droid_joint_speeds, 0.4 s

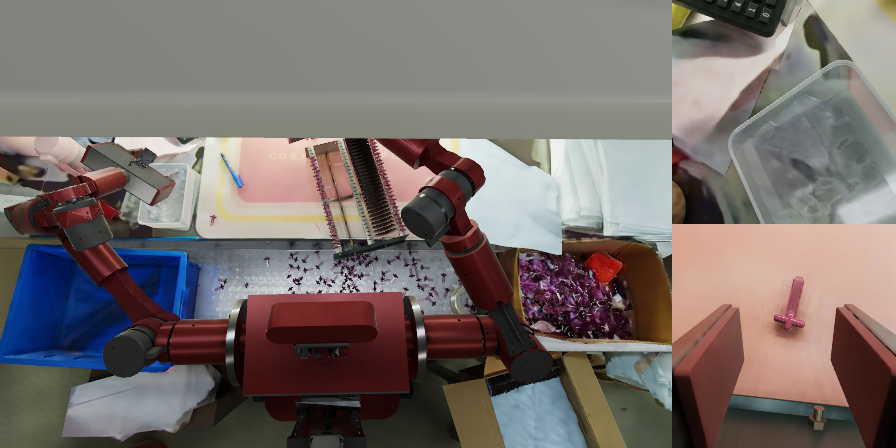R joints 37 121 -57 -39 161 65 26, 581 34 197, 32 12 -94, 35 -94 0, 36. L joints -17 51 -41 -121 -93 121 -40, 447 415 279, 58 -2 -81, -50 -80 -34, 92. Torso joints 386. Base. Camera 65 -20 1036, 28 -1 -96, -2 -100 0

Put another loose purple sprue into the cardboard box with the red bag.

[-0.14, -0.05, 0.22, 0.05, -0.35, 0.03, 0.09, 0.61, 0.00, 0.00, 0.00, 0.00, 0.00, 0.00, 0.00, 0.00, 0.000, 0.000, 0.000, 0.000]
